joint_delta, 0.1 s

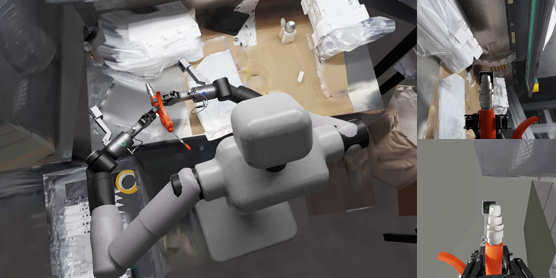R joints 24 2 -49 -67 99 44 27, 348 250 189, -2 97 25, 3 25 -97, 25. L joints 58 60 -34 -111 -116 47 -31, 317 254 189, 52 -83 -19, -4 -25 97, 23. Camera -113 200 1357, 23 -7 -97, -30 -95 0

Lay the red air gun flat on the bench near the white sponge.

R498500500498501500497475 L501501499498493502508513
